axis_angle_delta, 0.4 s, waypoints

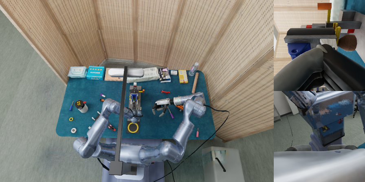R 272 -180 272, -87 35 -34, 43 88 -20, 32, tips -10 101 120, -23 124 146, -29 85 92, -45 83 82, -60 78 70. L 424 1 134, 96 27 -1, -1 1 -100, 28, tips -2 93 114, 16 117 143, 19 65 66, 34 65 59, 50 71 53. Camera -83 -48 1322, 46 2 -89, 5 -100 0

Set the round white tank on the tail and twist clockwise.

right position: 0.0 0.0 0.0; rotation: -0.04 0.98 -0.18 0.1; gripper: 3.8; thumb: 0.0 0.0 -0.1; index: 0.0 0.0 0.0
left position: 0.0 -0.1 0.0; rotation: -0.16 0.21 -0.96 0.1; gripper: 3.6; little: 0.0 0.0 0.0
